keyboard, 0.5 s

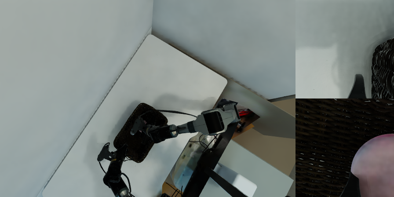R -15 1023 -38, -24 96 12, 36 -2 93, 62. L -151 982 -157, 2 94 35, 53 -30 79, 55. Camera 1070, 0 99 13, 100 0 0

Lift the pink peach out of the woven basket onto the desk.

R> z37
